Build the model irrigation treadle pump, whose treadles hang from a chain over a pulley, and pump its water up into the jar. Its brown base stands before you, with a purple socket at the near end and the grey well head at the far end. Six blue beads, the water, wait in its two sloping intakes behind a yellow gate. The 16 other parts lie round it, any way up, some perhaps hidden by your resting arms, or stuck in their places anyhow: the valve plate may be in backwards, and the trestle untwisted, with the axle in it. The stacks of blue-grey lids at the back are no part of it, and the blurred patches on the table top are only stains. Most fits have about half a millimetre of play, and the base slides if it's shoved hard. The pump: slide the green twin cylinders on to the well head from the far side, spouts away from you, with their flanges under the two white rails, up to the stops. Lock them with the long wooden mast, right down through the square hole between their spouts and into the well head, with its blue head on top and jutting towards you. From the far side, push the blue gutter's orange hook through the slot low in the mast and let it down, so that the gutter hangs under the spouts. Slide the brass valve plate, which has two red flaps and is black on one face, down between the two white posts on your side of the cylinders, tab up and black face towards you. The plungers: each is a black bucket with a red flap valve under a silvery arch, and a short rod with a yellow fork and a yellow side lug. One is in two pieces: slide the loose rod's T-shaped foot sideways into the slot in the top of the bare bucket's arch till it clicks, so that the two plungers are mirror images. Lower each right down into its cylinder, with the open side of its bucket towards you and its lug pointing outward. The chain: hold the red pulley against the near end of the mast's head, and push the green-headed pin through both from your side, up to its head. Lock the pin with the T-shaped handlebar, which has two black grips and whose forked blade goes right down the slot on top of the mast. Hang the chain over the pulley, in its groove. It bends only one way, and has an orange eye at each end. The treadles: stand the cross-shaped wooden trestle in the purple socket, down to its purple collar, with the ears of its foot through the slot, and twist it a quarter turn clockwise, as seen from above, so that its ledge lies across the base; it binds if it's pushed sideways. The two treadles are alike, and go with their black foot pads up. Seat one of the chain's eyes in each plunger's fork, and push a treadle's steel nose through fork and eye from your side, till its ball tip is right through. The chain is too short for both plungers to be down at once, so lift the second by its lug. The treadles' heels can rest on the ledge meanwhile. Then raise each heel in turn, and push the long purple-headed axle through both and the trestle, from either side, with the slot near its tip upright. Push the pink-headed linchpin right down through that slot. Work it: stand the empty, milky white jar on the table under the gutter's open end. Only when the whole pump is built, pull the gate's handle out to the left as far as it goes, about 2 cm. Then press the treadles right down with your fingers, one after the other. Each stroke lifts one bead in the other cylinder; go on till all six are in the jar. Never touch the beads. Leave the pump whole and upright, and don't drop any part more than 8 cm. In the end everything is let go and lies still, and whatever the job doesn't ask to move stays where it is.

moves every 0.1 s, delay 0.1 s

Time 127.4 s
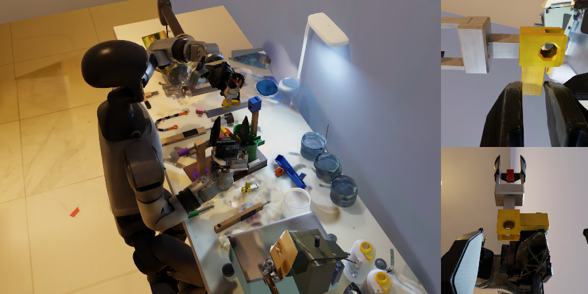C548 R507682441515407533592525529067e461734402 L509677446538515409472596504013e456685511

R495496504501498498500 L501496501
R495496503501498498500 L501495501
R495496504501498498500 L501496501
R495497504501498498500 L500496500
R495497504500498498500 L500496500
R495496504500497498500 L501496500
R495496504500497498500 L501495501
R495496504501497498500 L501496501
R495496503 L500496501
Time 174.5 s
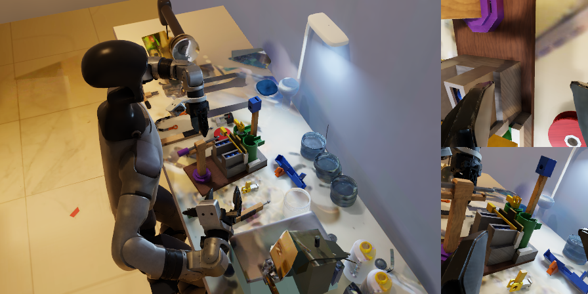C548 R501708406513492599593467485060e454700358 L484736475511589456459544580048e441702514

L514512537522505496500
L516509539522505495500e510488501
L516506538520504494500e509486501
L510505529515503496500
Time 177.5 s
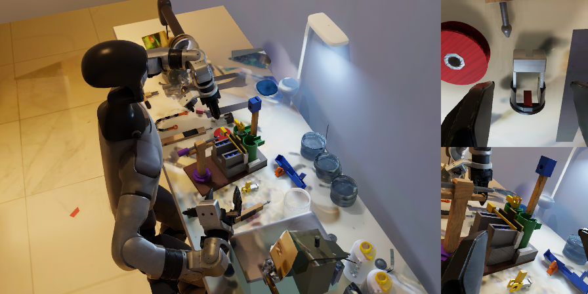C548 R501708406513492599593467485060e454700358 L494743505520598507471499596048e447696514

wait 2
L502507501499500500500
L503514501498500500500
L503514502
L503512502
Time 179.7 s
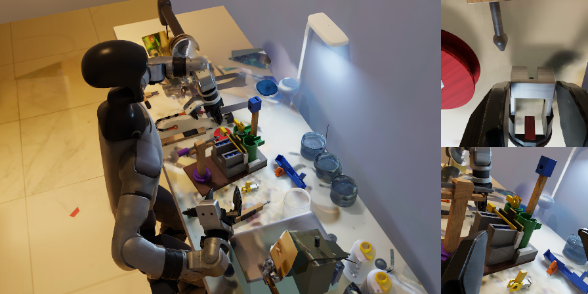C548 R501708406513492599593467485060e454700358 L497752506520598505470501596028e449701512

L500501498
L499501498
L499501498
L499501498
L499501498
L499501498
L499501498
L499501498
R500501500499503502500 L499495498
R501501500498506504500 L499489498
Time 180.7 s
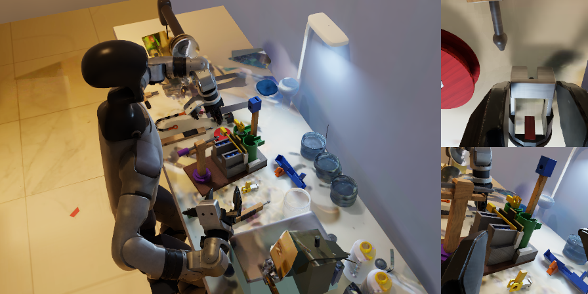C548 R501708406514492599593468484060e453699358 L497752506520598505470501595028e449701512

R502504504497509506500 L500483498
R503505507496512507500 L500481498
R504511511495514509496 L499488498
R506514514495515510500 L499495498
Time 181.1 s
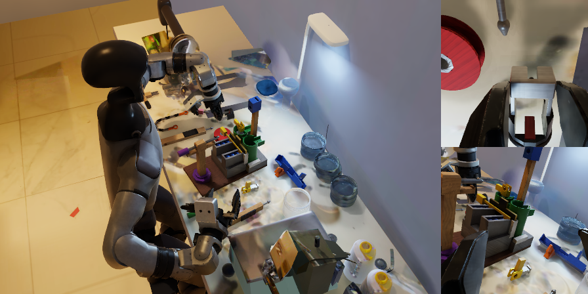C548 R502710407528498596593476473059e450696357 L497747506520598505470501595028e449699513

R508519518495516510491
R508524521494516511492
R507529524494516512491
R507532524494517512495
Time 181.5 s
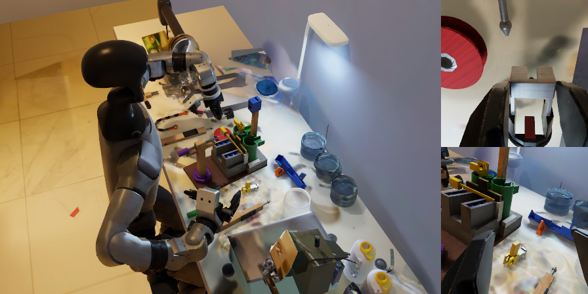C548 R506717412547509588588485455049e447694357 L497747505519598505470501596028e449698513

R507534526494517512491
R506535526494516513493
R501525518496510509500
R500526517496510510493
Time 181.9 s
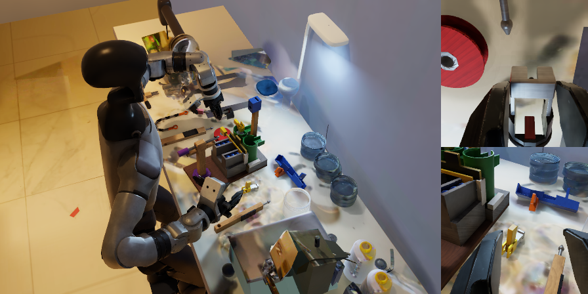C548 R510727420562521576578492438040e449700358 L497746505520598505471501596028e449698513

R503529520495513511493
R504532525495515512500
R501534523494514513500
R497525515495509510500
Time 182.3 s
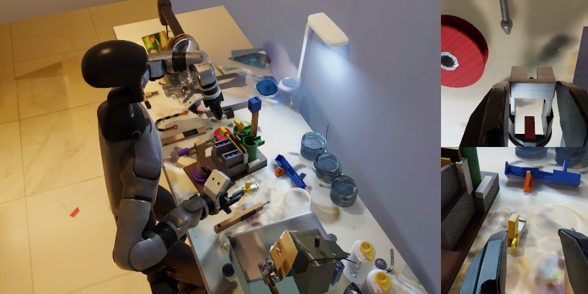C548 R513736427571531563566498425033e453709362 L497746505520598505471501596028e449698513

R496521513495508509500
R498518512496509508500
R499514514497507507500
R497513510497506507500
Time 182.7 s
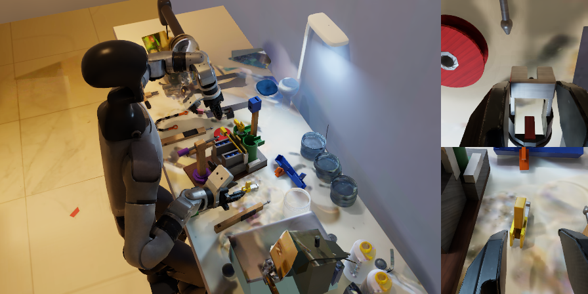C548 R514743431575541551556500417033e456718368 L497746505520598505471501596028e449698513

R497511509497506507500
R498510508497506506500
R497507507498503504500
R497506506498503504500
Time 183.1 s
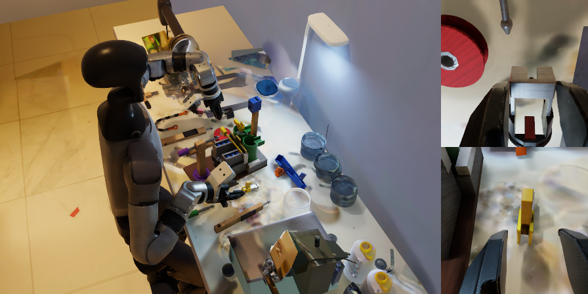C548 R515747433577548543549501413033e458724374 L497746505520598505471501596028e449698513

R498504506499504504500
R498504507499505504500e508507511
R498504506498505504500e508507511
R497504507498505505500
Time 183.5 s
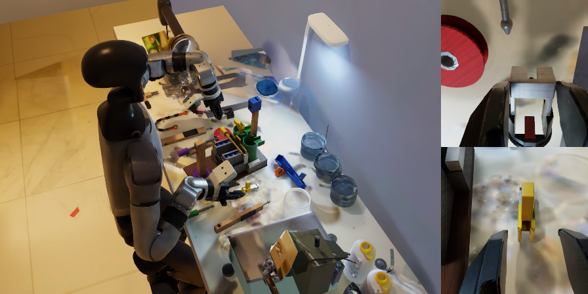C548 R515749434577552536542501409033e460726378 L497746505520598505471501596028e449698513

R497503506498506506500
R497502505498506505500
R498500504499503503500
R498499503
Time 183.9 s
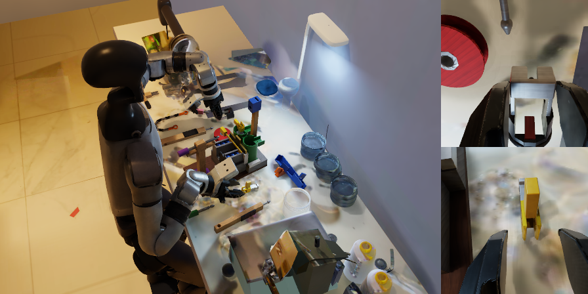C548 R515750435576558528534501406033e461729382 L497746505520598505471501596028e449698513

R498498504
R498497504
R498497505
R498497505
R498497505
R498497505
R498497505
R498497505
R498497505
R498497505
R499497505
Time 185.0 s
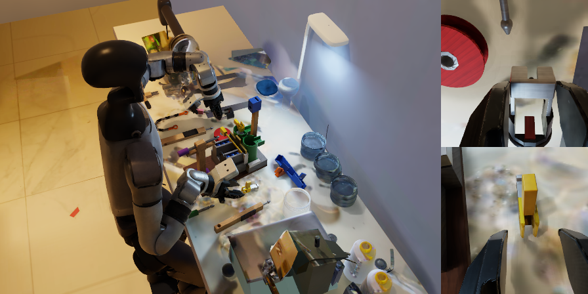C548 R515750434576559527533500406033e461729383 L497746505520598505471501596028e449698513

R499498504
R500499502
hold
hold
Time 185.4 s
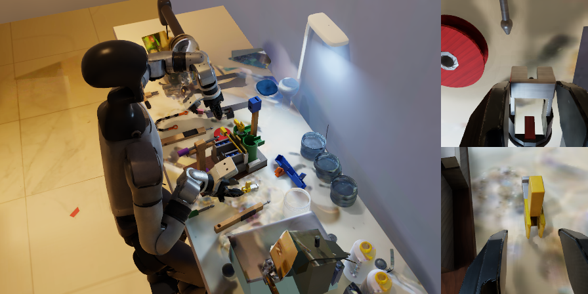C548 R514750435576559528534501406033e462729383 L497746505520598505471501596028e449698513

hold
R502500501499498501500
R505500501498496501500
R507503500498496501500
R507505499498498502500
R505505500
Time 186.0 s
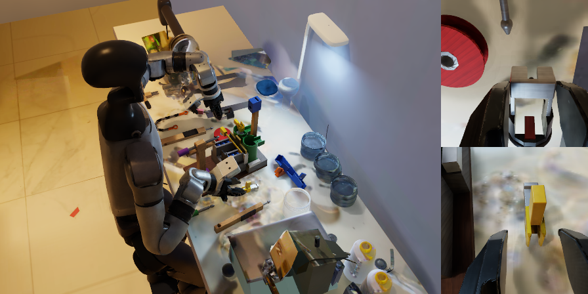C548 R516750436575560530538499407033e464729383 L497746505520598505471501596028e449698513

R505505501
R506506501
R507505502
R505503501500500499466
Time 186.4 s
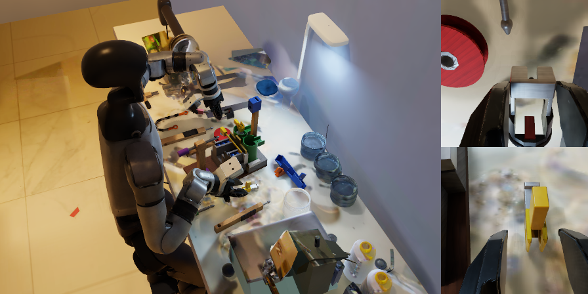C548 R518752436573561530539499408033e465729383 L497746505520598505471501596028e449698513

R503501500500500499466
R502500499500500499482
R502500499500501500487
R501500498500501500488
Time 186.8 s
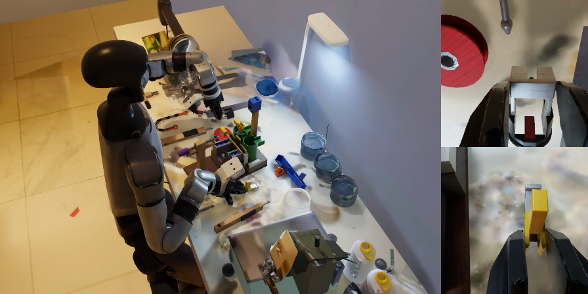C548 R518752437573561531539499408013e466729384 L497746505520598505471501596028e449698513

R501500499500501500488
R501500499
R501500498
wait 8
R500491500 L504491498500500498490
R500482500 L507482495499501497490
R501477501503499498490 L512472491498501495490
R501479502505498496490 L514468489498501495490
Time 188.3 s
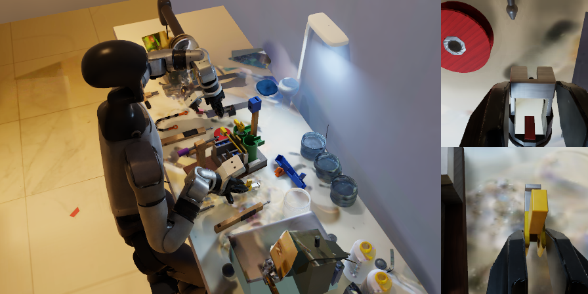C548 R519749436574560530538499407013e467728384 L499742505523597505472502596028e450696513

R501484501504499496490 L511474490498501496490
R503483501507499494490 L511475489497501496490
R504482501510498493490 L513473488497501495490
R506479500511498491490 L516469487497501494490
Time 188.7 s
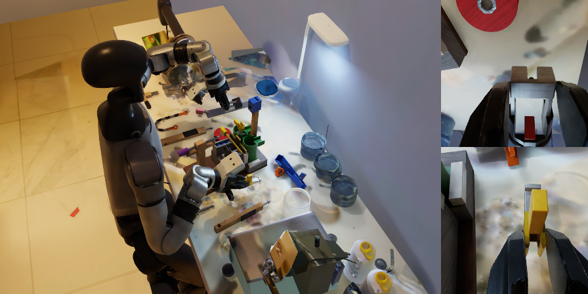C548 R519743436576555535539503408013e466728382 L504731501530595503474505596028e453691512

R507476500512499489490 L516469486497502494490
R507475500512499488490 L517469485497502493490
R507475500512499488490 L517470485497502493490e509481494
R508474500512498488490 L517470485497502493490e509480494
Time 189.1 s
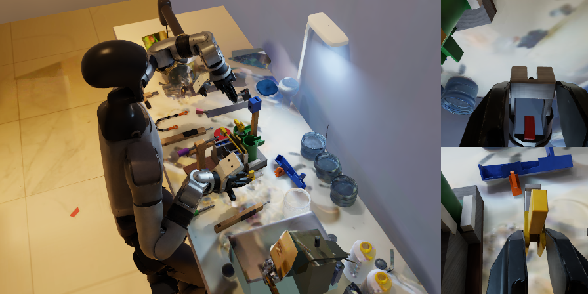C548 R521737436581541542542511410013e462726378 L510718496539592500478509597028e456686511

R508474499512498488490 L517471485497502494490
R507475499512499488490 L516474485496502494490
R507476499512499488490 L517472483496503493490
R507477498512499488490e496497495 L518470483497503492490
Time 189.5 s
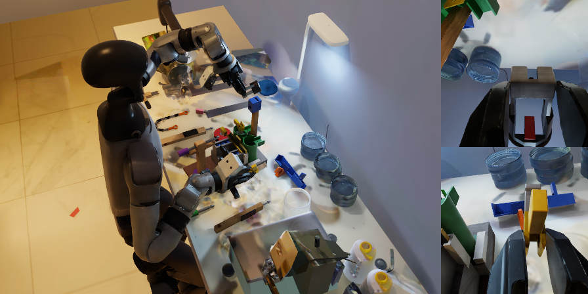C548 R523729436584524549546519413013e459725376 L516707491547588496483514598028e460680508

R507477498512499489490e498497496 L518468482497503491490
R506477498512499489490 L517469482497503491490e509484489
R505478498512498489490 L518469481497504490490e509484488
R505478497511499489490 L518473482498503491490
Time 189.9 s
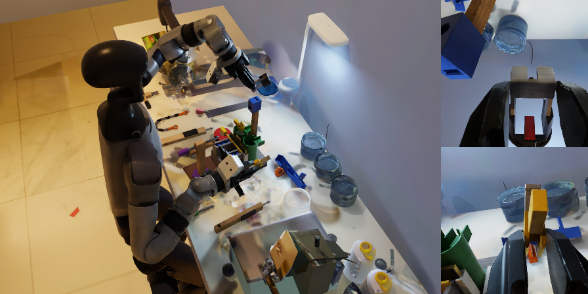C548 R525721435585506553550526417013e458724375 L523695484557581490490519598028e464675504

R506477497511499489490 L517475480497504491490
R506477498512499489490 L517472478497505489490
R506478497512499489490 L517472477497505488490
R506474497514499487490 L517470471497506486490
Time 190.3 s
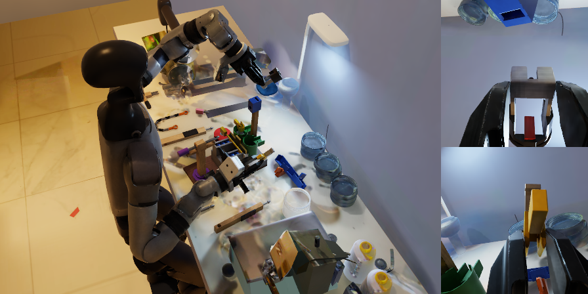C548 R527714435584488554554531422013e457726377 L528686475566573483500523597028e468671500

R507471496515498485490 L518468466496508484490
R507470496516498485490 L516471463496509483490
R507471495515498486490 L514476465496508483490
R504479496511499490490 L509484475498506487490
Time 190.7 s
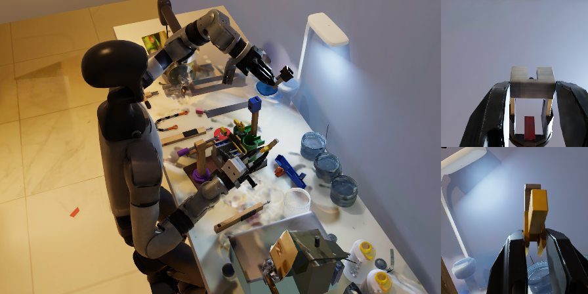C548 R529704434578464551562535430013e459728381 L534676463576559472515526595028e471670495

R505479496512499490490 L506489471498507487490
R505476496514498488490 L504491466497509485490
R505481497511499491490 L503493473498507488490
R504483496510499491490 L500494472498508487490
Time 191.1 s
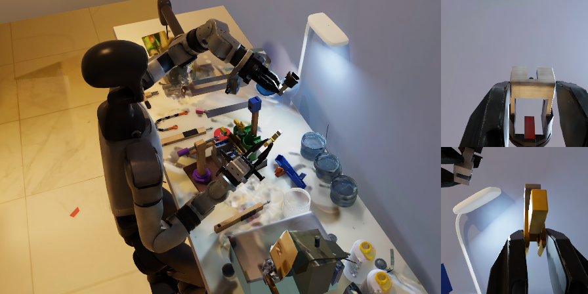C548 R531695433571447546568537436013e462730386 L536673452580546463528525593028e473673494

R504482497510499491490 L498497469498509487490
R503485498509499493490 L498498473498508489490
R503490498507499495490 L497498478498506489490
R502491499505499495490 L497502481498506491490
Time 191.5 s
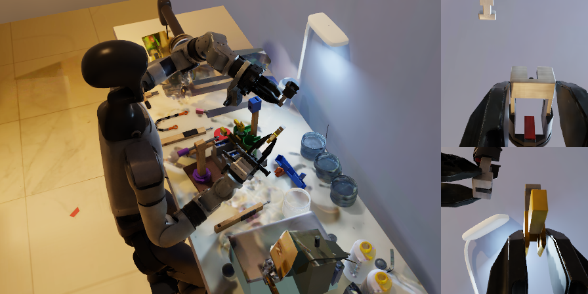C548 R532690432566436540572537441013e466731389 L535673443581536454540523589028e475677494

R502491499505499495490 L496503480498506491490
R501493500504499497490 L497500484499504492490
R501496500503499498490 L498500488499503494490
R500498501 L499502491499502495490
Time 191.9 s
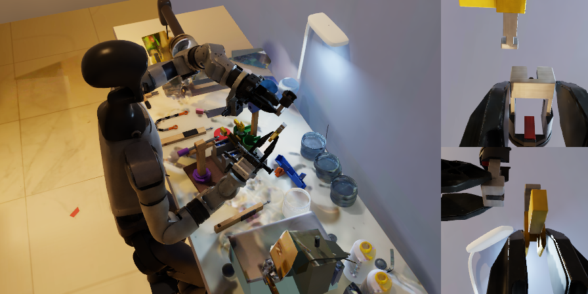C548 R533688431562431537574537443013e467731391 L534675437581528448548520585028e475682494

L500503493499502496490
R499498501 L499502494499502497490
R500498502 L500502494500501497490
R500498502 L499502494500501497490
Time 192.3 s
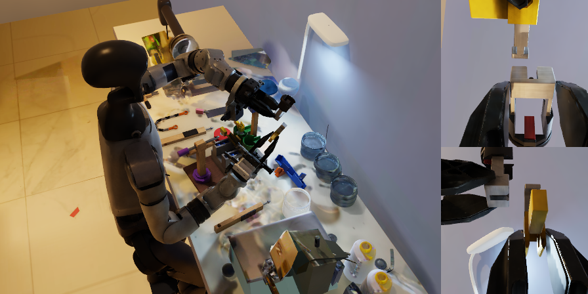C548 R533688431562431537574537444013e468731392 L533677435580525446551519584028e476684494

R500498502 L500502494499501497490
R499498501 L500501496499501497490
R499498501 L501500497
R499498501 L501498498
